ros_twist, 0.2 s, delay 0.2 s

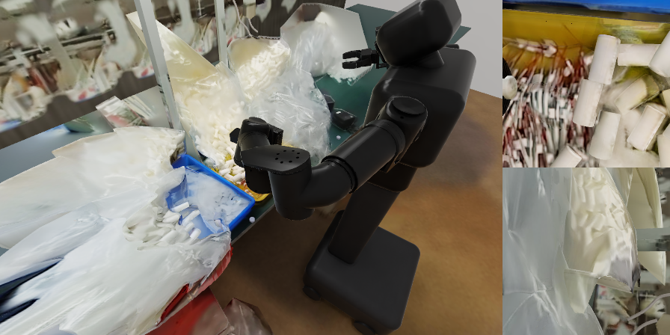R 370 -449 219, 90 34 -27, 35 -94 0, 94. L 325 285 46, 4 0 -100, 2 -100 0, 12. Camera -10 805 765, 41 -56 -72, -81 -59 0

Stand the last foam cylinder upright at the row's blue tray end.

right_twist: {linear: {x: 0.000, y: 0.000, z: 0.000}, angular: {x: 0.00, y: 0.00, z: 0.00}}
right_gripper: {position: 0.094}
left_twist: {linear: {x: -0.022, y: 0.008, z: 0.014}, angular: {x: -0.14, y: -0.75, z: -0.86}}
left_gripper: {position: 0.007}
